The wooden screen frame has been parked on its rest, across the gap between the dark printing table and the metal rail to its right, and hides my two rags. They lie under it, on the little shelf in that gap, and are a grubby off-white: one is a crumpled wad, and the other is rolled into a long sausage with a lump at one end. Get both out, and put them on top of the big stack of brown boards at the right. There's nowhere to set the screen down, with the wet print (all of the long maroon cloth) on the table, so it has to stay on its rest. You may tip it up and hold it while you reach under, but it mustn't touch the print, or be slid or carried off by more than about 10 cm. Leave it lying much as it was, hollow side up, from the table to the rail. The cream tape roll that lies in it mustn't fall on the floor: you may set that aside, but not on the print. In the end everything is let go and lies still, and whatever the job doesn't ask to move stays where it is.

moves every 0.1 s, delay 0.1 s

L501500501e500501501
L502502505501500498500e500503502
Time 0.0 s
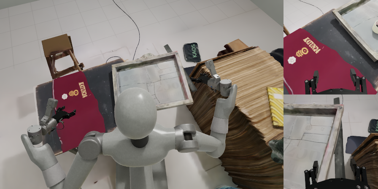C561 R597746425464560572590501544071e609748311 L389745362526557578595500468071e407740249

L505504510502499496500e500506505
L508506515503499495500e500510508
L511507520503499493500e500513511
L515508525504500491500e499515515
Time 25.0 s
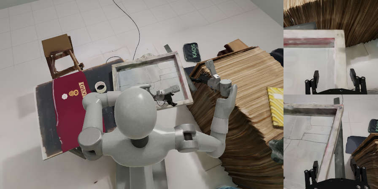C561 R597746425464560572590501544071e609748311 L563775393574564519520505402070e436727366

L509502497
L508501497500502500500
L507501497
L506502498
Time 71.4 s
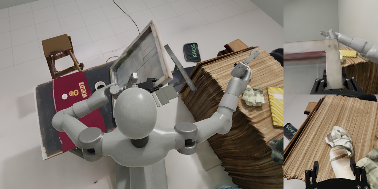C561 R683747444555563555571499430069e614727338 L531709387598490519520503402031e395730343

L512511501499501504490
L511511501499500504490
L511510502500499503490
L511509502500500503490
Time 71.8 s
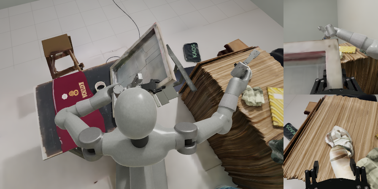C561 R683747444555563555571499430069e614727338 L536714387598495519519503402031e399731346

L511509502499500503490
L511509503499500503490
L511508503500499503490
L510508503500499503490
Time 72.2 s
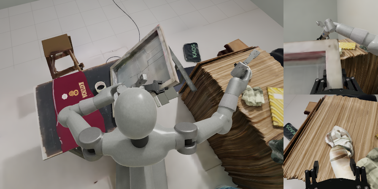C561 R683747444555563555571499430069e614727338 L541718388598500518518502402031e402731349

L510508503500500503490
L510508503500500503490
L510508504500499503490
L510508504500499503490
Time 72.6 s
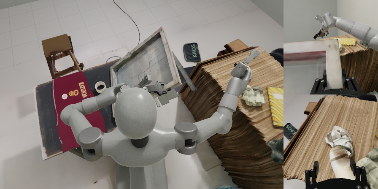C561 R683747444555563555571499430069e614727338 L545722388598505518518502402031e406731352

L510508504500499503490
L510508504500499503490
L510507503500500502490
L509507503500500502490
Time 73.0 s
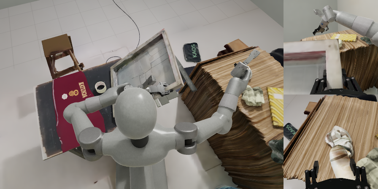C561 R683747444555563555571499430069e614727338 L549727389598510518518502402031e409732354

L509508503500500503490
L509509503500499503490
L509509503501499503490
L509508503501499503490
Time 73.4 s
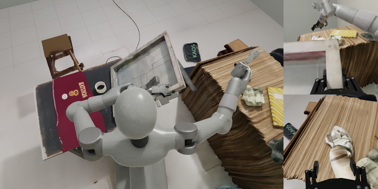C561 R683747444555563555571499430069e614727338 L553732389597515518518503402031e413732356

L509508503500500503490
L509508504500500502490
L509507504500500502490
L509508503500499503490
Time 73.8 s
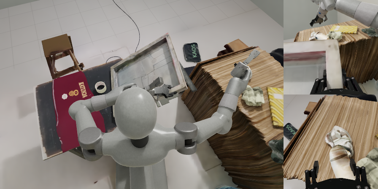C561 R683747444555563555571499430069e614727338 L556736390597519518517503402031e416732358

L509508502501499503490
L508508502501500503490
L508508503500500502490
L509508503500500502490
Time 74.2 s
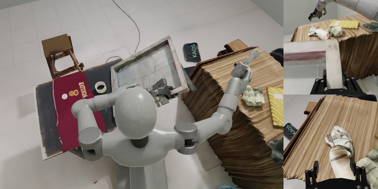C561 R683747444555563555571499430069e614727338 L560742391595524518517503402031e420732359

L509508502500500503490
L509508502
L508507502501499502490
L508507502500500502490
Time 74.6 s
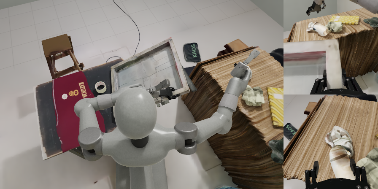C561 R683747444555563555571499430069e614727338 L562746391594528518517503402031e423732360

L508508501500500503490
L508508502500500503490
L508508502501500502490
L508508502501500502490
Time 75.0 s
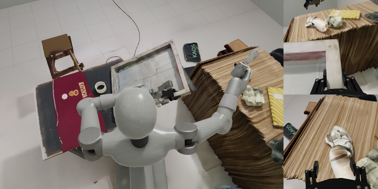C561 R683747444555563555571499430069e614727338 L565752391593533517517503402031e427732361

L508508502500500502490
L508508501500500503490
L508507501
L508507501501500502490
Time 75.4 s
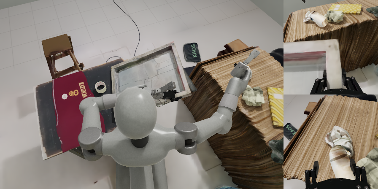C561 R683747444555563555571499430069e614727338 L568758392591538517517503402031e431733362

L508507502500500502490
L507509501500500503490
L507508501
L508508501500500502490
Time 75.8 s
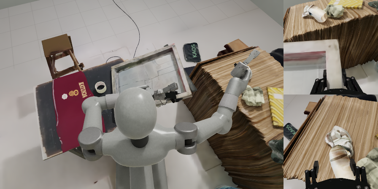C561 R683747444555563555571499430069e614727338 L570763392589542517517504402031e434733363

L508508501500500503490
L507509500
L507508500501500502490
L507508500500500502490
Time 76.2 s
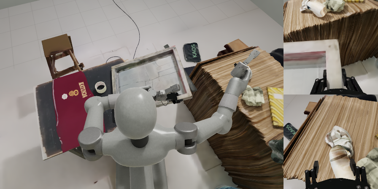C561 R683747444555563555571499430069e614727338 L572768393587546517517504402031e438733363

L507509500500500503490
L507509500500501502490
L507509500500501502490
L507509501500500502490
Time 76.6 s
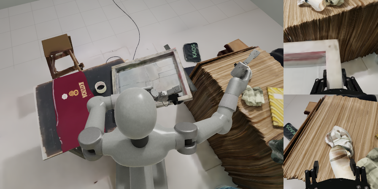C561 R683747444555563555571499430069e614727338 L574774393585551516517504401031e442733363

L507508500500500502490
L506509499500500502490
L506509499500501502490
L507510499500501503490
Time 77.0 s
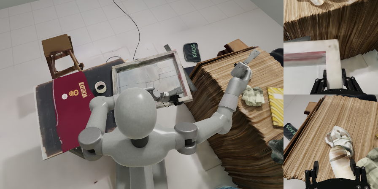C561 R683747444555563555571499430069e614727338 L576780393582554516517504401031e445733363

L506506499
L505506498502500502490
L506509496503500502490
L506511495504500503490
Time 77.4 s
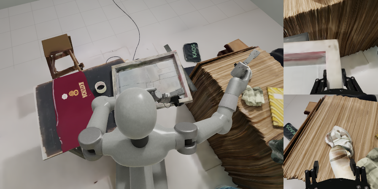C561 R683747444555563555571499430069e614727338 L577783394580557517517506402031e448734363

L506511494503501503490
L506511494503501503490
L505506494501501501530
L504501494500501500530
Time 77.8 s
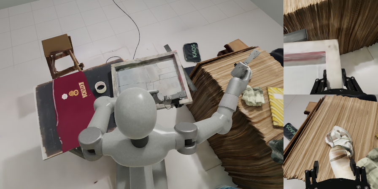C561 R683747444555563555571499430069e614727338 L578788394578560521517512402033e451734363

L503500494500501500526
L503500495500501500508
L502500495
L502500495
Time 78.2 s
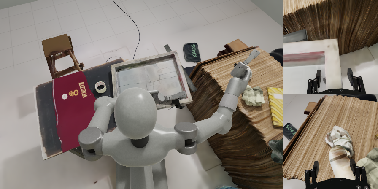C561 R683747444555563555571499430069e614727338 L579788393578560521517512402059e451734362

L502500496
L493483495
L484467494
L476453498
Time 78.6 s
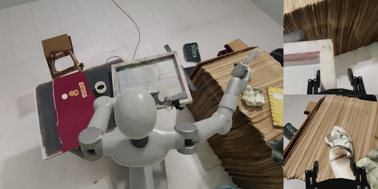C561 R683747444555563555571499430069e614727338 L576783390577560519516511402059e447733363

L472450496e468491505
L473455496e471492503
L477463496
L487479500
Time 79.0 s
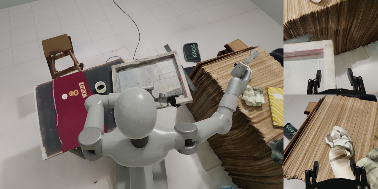C561 R683747444555563555571499430069e614727338 L566766387578560519516511402059e437730365

L496492502
L499499502
L499499502
L499499502
L499499502
hold
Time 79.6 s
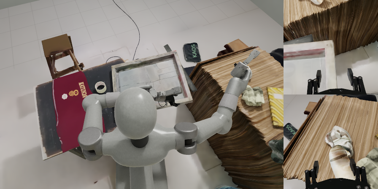C561 R683747444555563555571499430069e614727338 L565764388578560520516512402059e435729365

hold
hold
hold
hold
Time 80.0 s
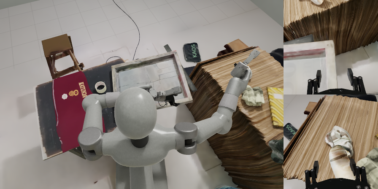C561 R683747444555563555571499430069e614727338 L565764388578560520516512402059e435729365

hold
hold
hold
hold
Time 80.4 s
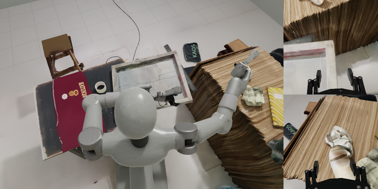C561 R683747444555563555571499430069e614727338 L564764388578560520516512402059e435729365

hold
hold
hold
hold
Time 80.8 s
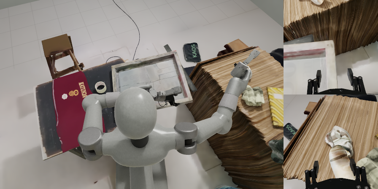C561 R683747443555563555571499430069e614727338 L564764388578560520516512402059e435729365

done
